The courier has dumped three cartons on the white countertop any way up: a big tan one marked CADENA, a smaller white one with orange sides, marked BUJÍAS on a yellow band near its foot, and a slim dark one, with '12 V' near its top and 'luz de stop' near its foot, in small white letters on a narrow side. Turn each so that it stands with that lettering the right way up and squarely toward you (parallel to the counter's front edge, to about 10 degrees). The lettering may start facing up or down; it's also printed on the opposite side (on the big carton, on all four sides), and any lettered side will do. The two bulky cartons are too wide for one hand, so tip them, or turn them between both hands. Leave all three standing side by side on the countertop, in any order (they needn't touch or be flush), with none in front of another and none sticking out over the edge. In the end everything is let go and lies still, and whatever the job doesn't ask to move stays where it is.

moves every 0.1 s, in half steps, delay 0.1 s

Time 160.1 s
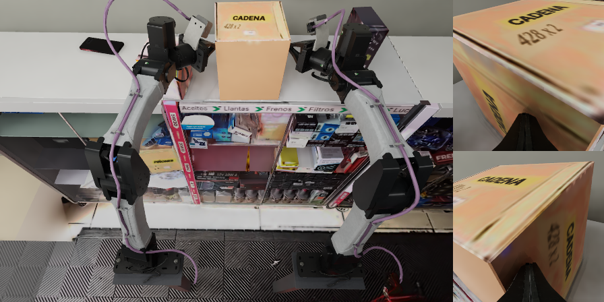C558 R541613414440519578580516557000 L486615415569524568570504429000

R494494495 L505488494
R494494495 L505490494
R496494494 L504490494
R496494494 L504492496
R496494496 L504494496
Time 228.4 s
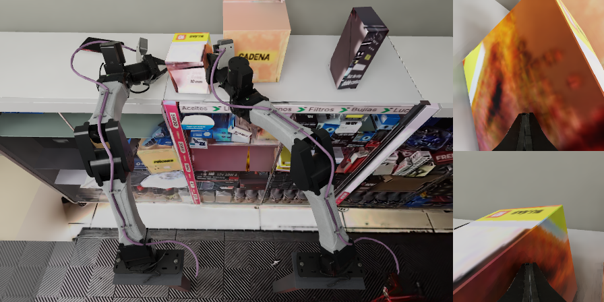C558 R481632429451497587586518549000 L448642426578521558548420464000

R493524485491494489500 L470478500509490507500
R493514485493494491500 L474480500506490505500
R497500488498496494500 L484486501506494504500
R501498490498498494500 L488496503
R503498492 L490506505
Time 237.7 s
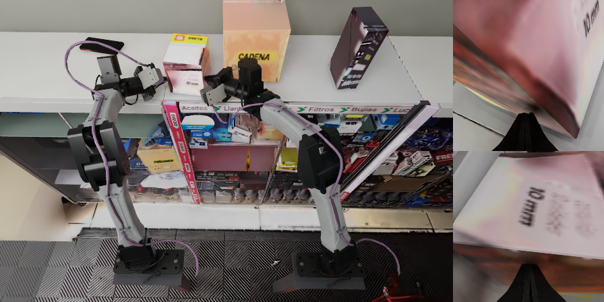C558 R477647419421518558486402512000 L443651421577529557537553424000

R487506491 L516484497
R489506491 L516486497
R489506491 L514486495504504498500
R489506491 L514484495504506498500
R489506491 L514486495504506498500
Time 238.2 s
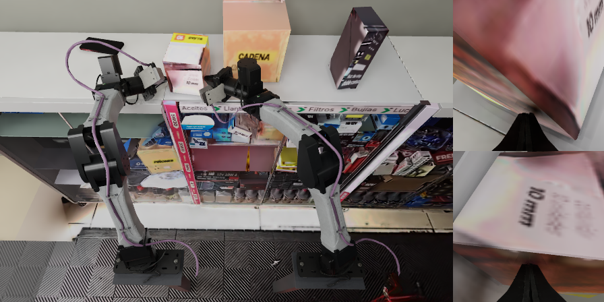C558 R477647419421518559486402512000 L443651421575530559538553424000

R489506491 L514486495504506498500
R491506491 L512486495504506498500
R491506493 L512486495504506498500
R491506493 L512486495504506498500
R491506493 L512486495504506498500
R491506493 L512486495504506498500
R491498493 L512484495504506498500
R491492491498498500500 L511482493502508496500
R489476487491504507500 L511472489495506490500
R489460483483508513500 L511462485487506485500
R488446479476514522500 L510448477476500476500
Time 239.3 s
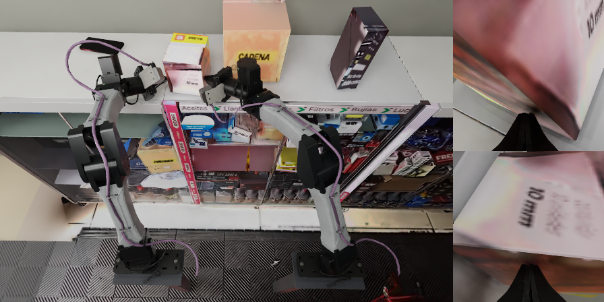C558 R477647420422519560488402516000 L443651421575530559540550423000

R490430473470516530500 L512434469468498471500
R491420465467516537500 L511430461461494465500
R493410460467516541500 L513422457461494461500
R492406456469514543500 L512422455461492461500
R492406452469514545500 L513430457459492459500
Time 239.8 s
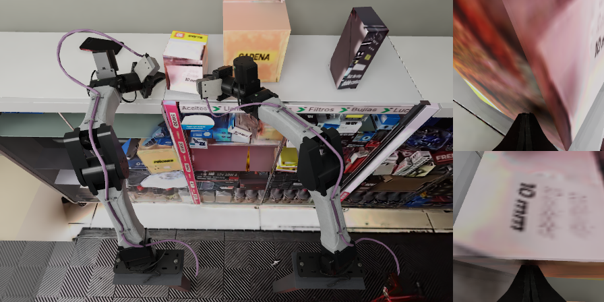C558 R477643419427521565505407536000 L442644418574531559552529420000

R492414450470512547500 L513446457454492458500
R492416450470512549500 L511460459452492458500
R492418454474512548500 L509472461453494460500
R495414458482510546500 L507484463455494462500
R495412462487508541500 L507494465457496465500
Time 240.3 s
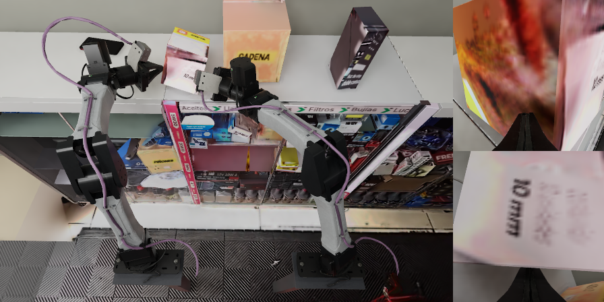C558 R476641414431523568529422556000 L443633413574528561564501423000

R497408466493508541500 L507502467459498467500
R499400468495508543500 L506504469461498467500
R502394470499508540500 L504510472461498469500
R506384475505508540500 L502512474466498473500
R510372479511508539500 L500514480468500476500
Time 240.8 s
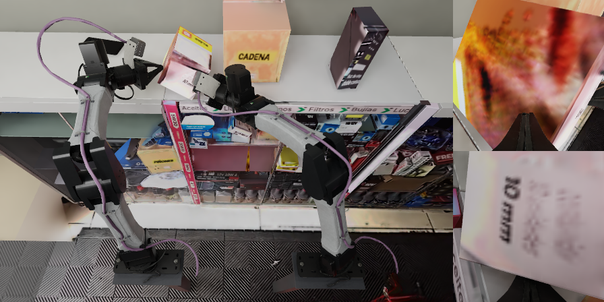C558 R474647410432528568542439567000 L444629408574526561567479429000

R515364485519506535500 L499520484474500482500
R519356492526506530500 L495526490479502486500
R526348500532506527500 L494528495483500491500
R526348502534506525500 L494530496485502493500
R526348502534506525500 L492530497488502495500
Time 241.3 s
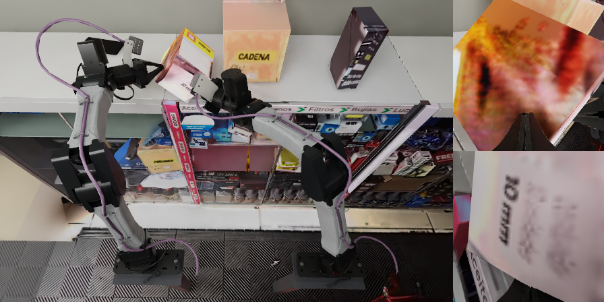C558 R472649407432531566546447571000 L445628407576525560565469431000

R526348502534506525500 L492530497488502495500
R526350502534506525500 L492530497488500495500
R520356500534504523500 L490530499488500497500
R510374497532500522500 L492528503488498497500
R495406492526496518500 L496524504490498499500
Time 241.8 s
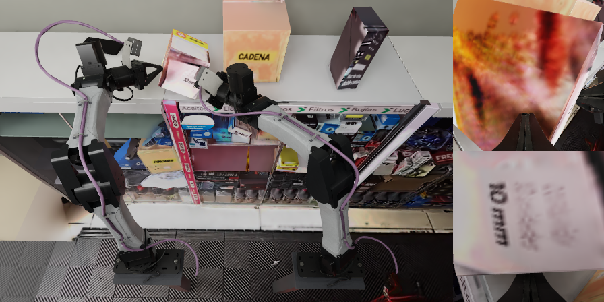C558 R477639409434523571551444565000 L444628405577524559564467430000

R483454491515494511500 L500522506492500501500
R478514498500494500500 L501516508
R480548506492496495500 L501514508
R480554506489496493500 L501512510
R482554505489496493500 L499512510
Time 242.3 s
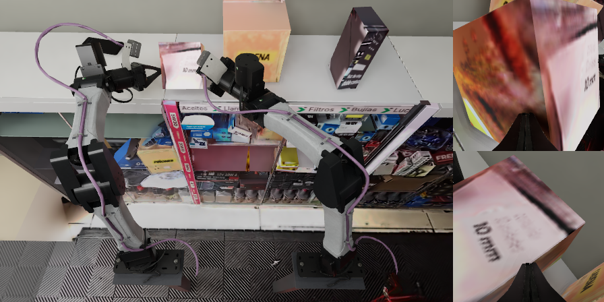C558 R478623407432507573557441558000 L444630405577526558563463432000

R484554505489496493500 L499512510
R484554505489496493500 L499510510
R486554503489496491500 L501510510
R486554503489496491500 L501510510
R489556507485498493500 L499510514498498500500
R491558513486500495500 L497508518496496498500
R494560525480502502500 L494504529492494495500
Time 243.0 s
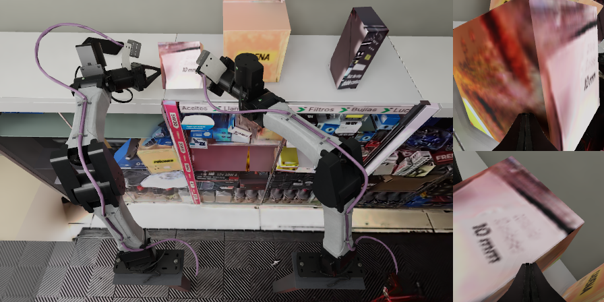C558 R477622407432506573557441558000 L444630405577526558563463432000

R499564536477506508500 L491500539485490491500
R500566550473510514500 L490498551481488486500
R505570558469514517500 L491498557477486484500
R507572566468516521500 L493500561474484480500
R510576571468520523500 L493502563472482480500
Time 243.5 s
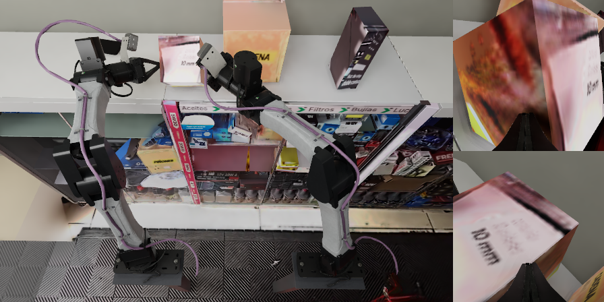C558 R476620412433500575565451558000 L443628410577524559562452438000

R510578573468520527500 L493504563472480478500
R508578576470518528500 L491504565472480478500
R508580574474516528500 L491506565474480478500
R508580570476514526500 L491508561478482480500
R509582559478512520500 L490508553483484483500
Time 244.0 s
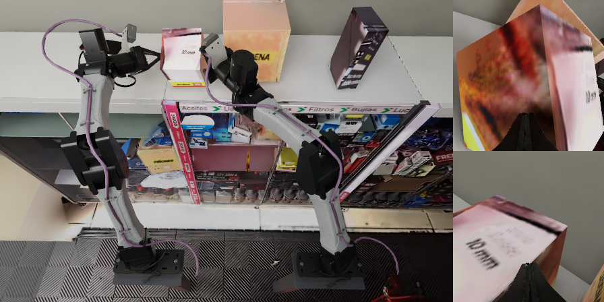C558 R477619422440488579578472555000 L443627419576523560558434452000

R508580552479512516500 L490508547487486487500
R508580548479510512500 L490506545489486491500
R506578548481510510500 L487506541491486493500
R506578548481508510500 L487506541493486493500
R508578544480508506500 L487506535496488494500
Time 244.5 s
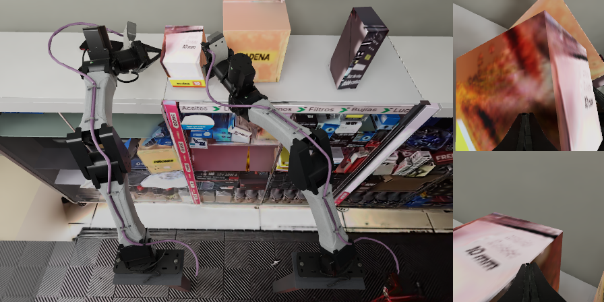C558 R477619427445478580583486553000 L443628424576522561552424462000

R507578542482508503500 L489504535498488496500
R508576544482508503500 L489504537498488496500
R507576540482508499500 L489504533500490498500
R509576535482508497500 L488502529502490500500
R509576531479508494500 L490502525504492502500
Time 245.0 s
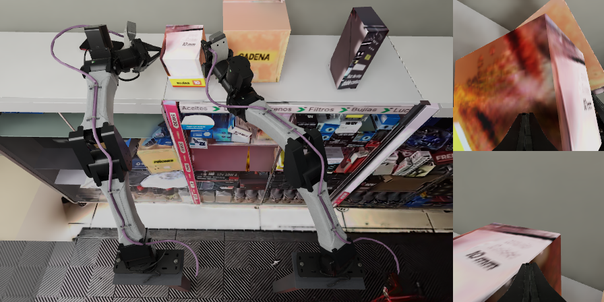C558 R477619429447473580584491553000 L443628426576521562550420466000

R506576530481506491500 L488502523504492504500
R506576530481508491500 L488502523506492504500
R506574530481508491500 L488502523506492504500
R506572530481506489500 L487500519506492504500
R502568524483504489500 L487500515504494504500
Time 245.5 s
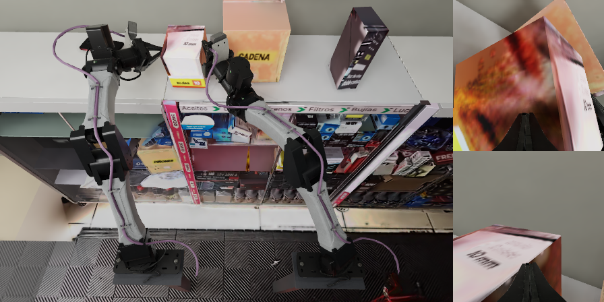C558 R478620430449473582586493551000 L444629427575521563550420466000

R497562518483502489500 L485496509504494504500
R495548508487500491500 L484492505504496504500
R496520500494498495500 L490488499
R498514498496498496500 L490490497
R498510498 L492496497
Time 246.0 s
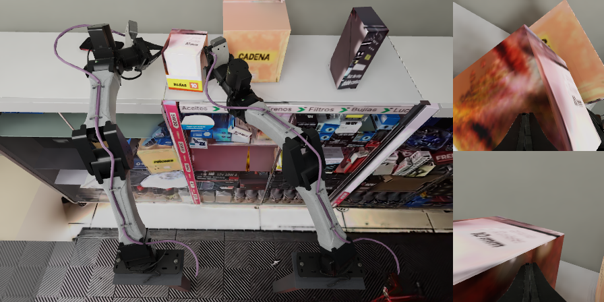C558 R478627433449480584586493550000 L443629429574521564551421467000

R498506498 L494498496
L496498496
L498498496
L498498496
R500494498
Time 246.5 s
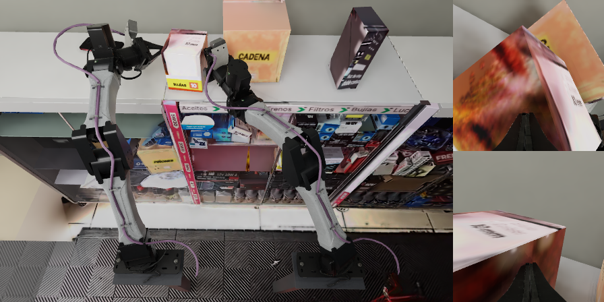C558 R478629433449482584586493551000 L443629429574521564552422466000

R502492498
R502490498
R502490498
R502488498
R502488498
R502488498
R502488498
R507490493 L494496496
R513492487 L485496493
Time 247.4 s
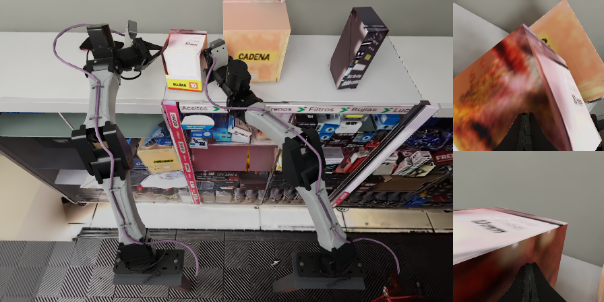C558 R478630433448483584586493551000 L443629429574521564552421466000

R525492466498502500500 L474494476504496504500
R540476447498502500500 L463492461509492509500
R553444430502506504514 L461488439515486517514
R568406426509512509506 L462470429528484522506
R571388438515516513500 L469466436530484524500
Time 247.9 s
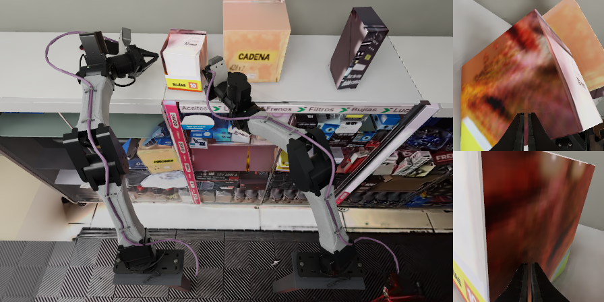C558 R478643423443499582582493557006 L438631421572524565554422469006

R576394442513518513512 L471466442534482527512
R576412444511520511518 L468476446532478529518
R574432452507522509510 L468492450526478528510
R576434452503524510532 L466490449526476530532
R579434454503526510532 L468488448527476532532
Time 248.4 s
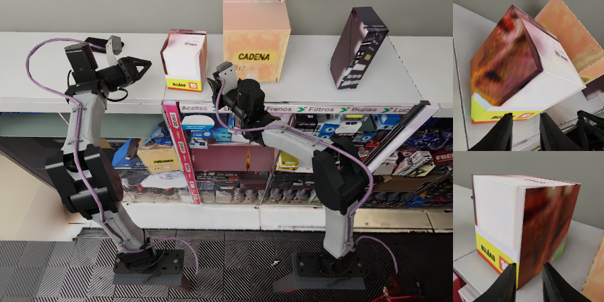C558 R484636406443501582582493557027 L435627406564522574566435463027

R579440456501526508517 L470492448523478530517
R575444464501526508528 L472490456520478528528
R568452476500526506528 L473494466518480525528
R563462485500526506515 L474502476514482521515
R557468491500524506500 L474506482511484517500
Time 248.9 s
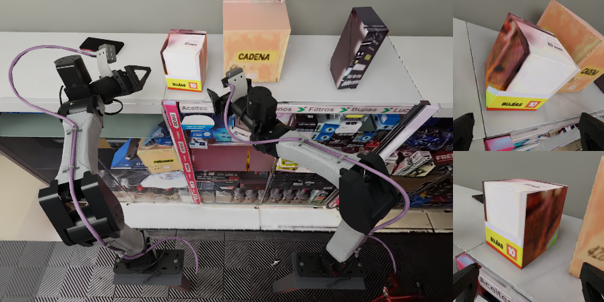C558 R492631394447504584584495554079 L432624394553522582578451462079

R556468495500522506500 L477506488509486515500
R552464502502522506500 L479506490509486511500
R550460504505522508511 L481504491507488511511
R548460502505520508511 L481502491507488509511
R548462500505520508506 L481502491507488509506
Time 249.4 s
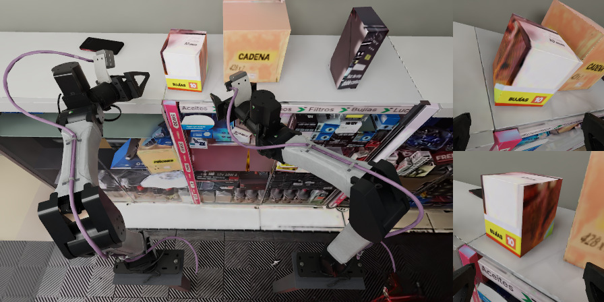C558 R494632390449508585585496552086 L431624391550522584582456463086

R548462500505520508500 L481506489507488509500
R545458504507520507500 L484506495505488508500
R541460511509518507500 L484504501505490508500
R539460515509518507500 L484504505504490506500
R539462517509518507500 L486506505502492504500
